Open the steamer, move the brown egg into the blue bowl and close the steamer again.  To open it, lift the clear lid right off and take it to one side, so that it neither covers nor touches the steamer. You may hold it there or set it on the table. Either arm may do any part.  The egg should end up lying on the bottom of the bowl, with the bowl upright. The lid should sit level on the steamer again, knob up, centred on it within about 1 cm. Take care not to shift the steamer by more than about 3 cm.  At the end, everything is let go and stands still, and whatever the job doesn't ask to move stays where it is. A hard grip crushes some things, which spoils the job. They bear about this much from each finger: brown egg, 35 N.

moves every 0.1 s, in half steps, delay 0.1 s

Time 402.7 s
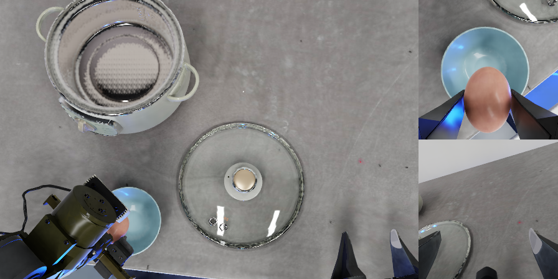C577 R563667250491524597594535500089 L462672251517597518572500431043

L500494502
L500494502
L500494502
L500492502
L498494502
L498494502
L498494502
L498492502
L498492502
L500496502
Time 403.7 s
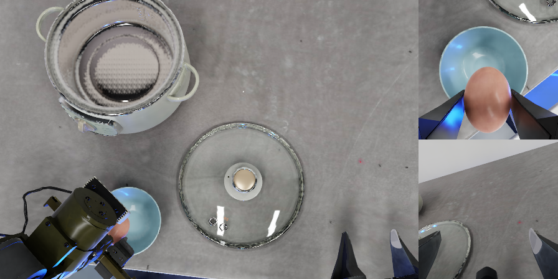C577 R563667250491524597594535500089 L462672251518597518573499431043

L500496502
L503512508500500502500
L508528513
L510550519498498502500
L513564523498498502500
L512566519
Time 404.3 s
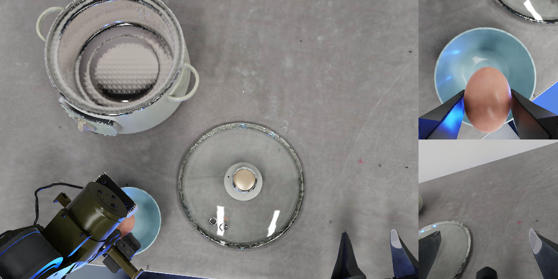C577 R563667250491524597594535500089 L463679253515597516573500432043

L512560515
L509542511
L507526509
L505510507
L500502504
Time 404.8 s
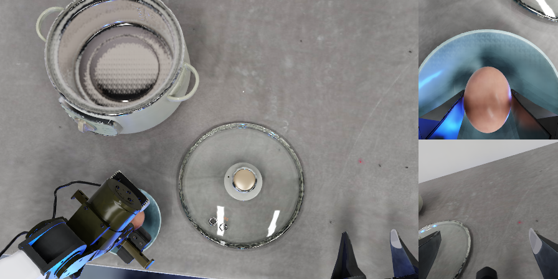C577 R563667250491524597594535500089 L465691255515598516574500432043

hold
hold
hold
hold
L500498500502500500514
L500498500502500500511
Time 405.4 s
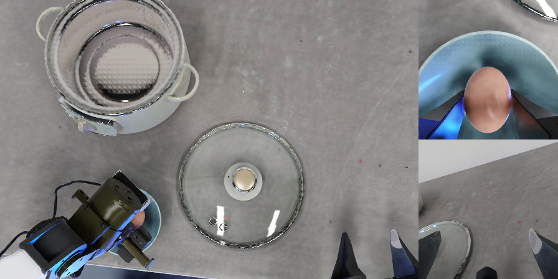C577 R563667250491524597594535500089 L465691255515597517573500432045

L500500500500500500506
hold
hold
hold
L498480496
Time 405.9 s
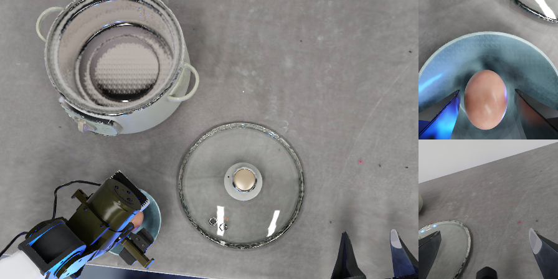C577 R563667250491524597594535500089 L465691256516597517573500432054

L495460495
L503424494503502496500
L511400491505504493500
L561426507518510480500
L606466523526514469500
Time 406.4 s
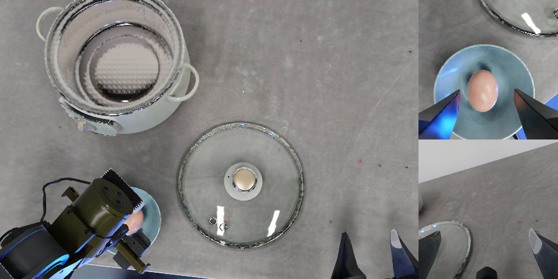C577 R563667250491524597594535500089 L468676256521595521571500430054

L634488538533516460507
L641488547537516455507
L630488544535514457512
L620486542534514462509
L588486529525510471508
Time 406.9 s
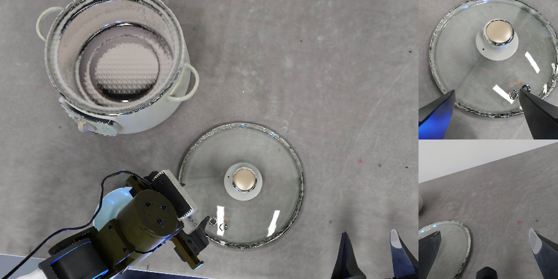C577 R563667250491524597594535500089 L497674263551577538561498421066

L561488521518506480505
L532492512509504489500
L513496504503502496500
L504496501
L502498502
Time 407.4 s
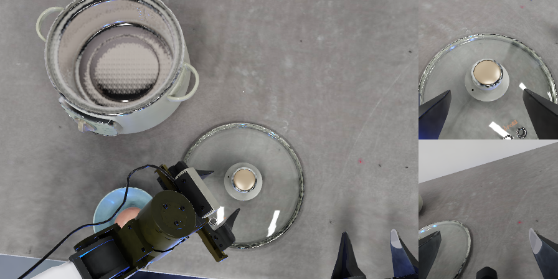C577 R563667250491524597594535500089 L507673267561567542558500418072

hold
hold
L504498501
L504498501
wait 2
L513514506
L524532515
L535550522
L542556529
L540544527
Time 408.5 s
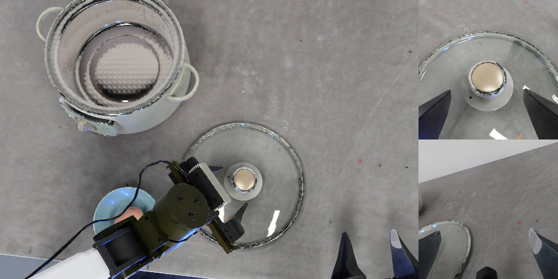C577 R563667250491524597594535500089 L511681270560568542558500418072

L535532522
L522512513502500498460
L506504503502500498460
L502500500502500500460
L502500500500500500460
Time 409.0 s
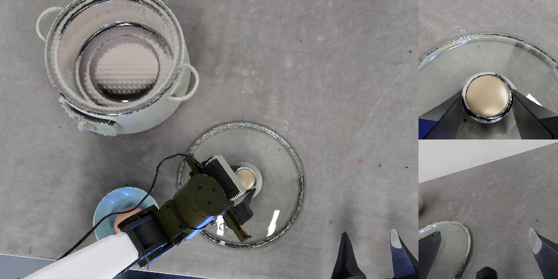C577 R563667250491524597594535500089 L517687274561567542557500418045

L500500500500500500460
L500500500500500500460
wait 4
L504488503501500496490
L509476507503500494490
L513458510507500489490
L516438514510500485490
L516406512510500485490
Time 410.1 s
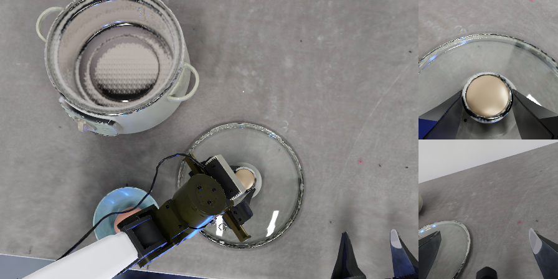C577 R563667250491524597594535500089 L516686274561567542558500418045

L517378510510500487490
L515352508508500487490
L509344505507500489490
L504344501505500491490
L502346500503500494490
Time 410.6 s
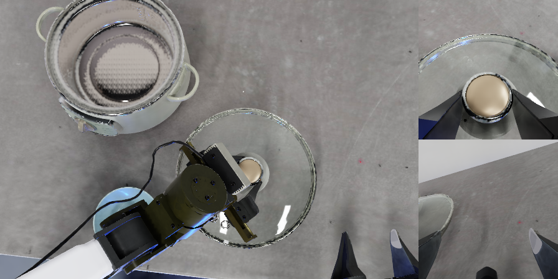C577 R563667250491524597594535500089 L517662274562565543557500418046

L480360519503492494490
L458372537503486494490
L432416567503476494490
L416452585505470493490
L413474593505470493490
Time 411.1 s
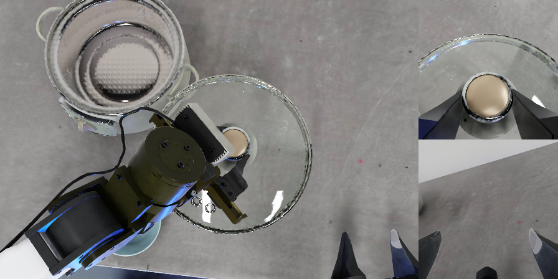C577 R563667250491524597594535500089 L507640283556567548565500424046

L417474593507470491490
L420470590509472491490
L421472592509472491490
L421472594509472491490
L421472596511472493490
